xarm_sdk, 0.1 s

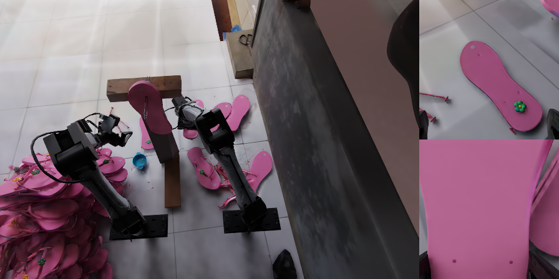R 484 14 83, 26 -2 -97, -14 -99 -1, 70. L 435 329 174, 69 -44 -57, -53 -85 1, 95. Camera -112 -48 1089, 46 -3 -89, -6 -100 0
right.set_servo_cartesian([483.5, 14.3, 83.2, -179.1, -15.0, -8.0])
right.set_gripper_position(607)
left.set_servo_cartesian([434.7, 329.5, 174.5, 178.9, -55.2, -31.0])
left.set_gripper_position(822)

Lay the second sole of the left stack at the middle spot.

right.set_servo_cartesian([486.9, 57.5, 96.1, -176.2, -16.7, 1.2])
right.set_gripper_position(350)
left.set_gripper_position(830)
